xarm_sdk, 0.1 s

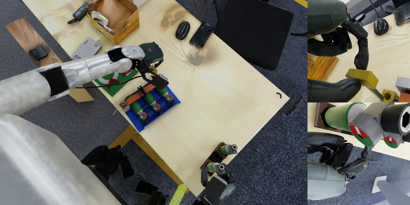R 330 -204 115, 62 72 -31, 78 -61 14, 33, tips 23 101 130, 3 146 140, -23 94 76, -48 99 82, -69 120 74. L 486 224 87, 0 -1 -100, -97 22 -1, 9, tips 20 -67 81, 8 -126 133, -18 -102 65, -33 -120 76, -54 -128 64. Camera 180 -41 901, 23 20 -95, 66 -75 0
right.set_servo_cartesian([330.1, -203.7, 114.5, 155.4, -69.9, 75.0])
right.set_gripper_position(288)
right.move_thumb(23.0, 100.6, 129.6)
right.move_index(2.7, 146.4, 140.1)
right.move_middle(-22.6, 94.1, 76.0)
right.move_ring(-47.5, 98.8, 82.4)
right.move_little(-69.0, 120.5, 74.2)
left.set_servo_cartesian([486.2, 224.1, 87.3, -179.6, -0.5, -103.0])
left.set_gripper_position(65)
left.move_thumb(20.0, -67.1, 81.3)
left.move_index(8.0, -126.1, 132.7)
left.move_middle(-17.9, -101.5, 65.4)
left.move_ring(-32.9, -120.0, 75.9)
left.move_little(-54.1, -128.1, 63.9)

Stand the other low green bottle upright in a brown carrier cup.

right.set_servo_cartesian([329.7, -203.6, 110.2, 155.4, -69.9, 75.0])
right.set_gripper_position(0)
right.move_thumb(23.1, 100.0, 129.7)
right.move_index(2.7, 146.5, 140.2)
left.set_servo_cartesian([489.1, 223.0, 86.4, -179.6, -0.5, -103.1])
left.set_gripper_position(0)
left.move_thumb(20.0, -66.8, 81.1)
